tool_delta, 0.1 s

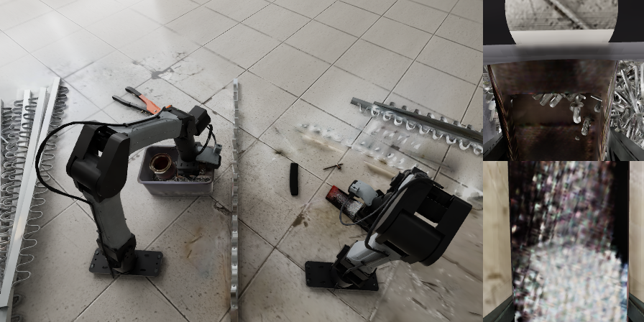R 399 814 343, -19 96 18, 69 0 73, 68. L -154 771 482, 3 100 0, -1 0 -100, 65. Camera 828, 1 83 56, 100 -1 0

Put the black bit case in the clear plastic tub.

R500500500500500500460 L500501485499500500501
